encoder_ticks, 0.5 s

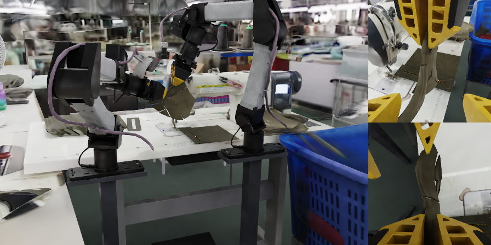R joints 30 78 76 -73 -21 -51, 205 -41 221, 4 44 -90, 100 -10 0, 9. L joints -24 38 22 -8 43 20, 177 29 200, 34 -89 -30, -94 -34 -4, 55. Camera -964 352 418, 91 -33 -27, -34 -94 0
2394,2931,2914,1219,1810,1466,9,1776,2477,2294,1954,2539,2273,55

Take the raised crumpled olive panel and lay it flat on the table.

2394,2931,2914,1219,1810,1466,0,1697,2583,2262,2078,2445,2207,55
